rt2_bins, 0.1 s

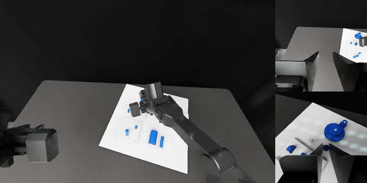R 577 -61 47, 61 19 -77, 30 -95 0, 11. L 356 257 270, 76 2 -65, 1 -100 -1, 32. Camera 234 16 581, 62 -6 -78, -2 -100 6

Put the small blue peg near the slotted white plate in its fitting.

0 131 141 129 128 127 133 255 128 128 128 128 128 128 161
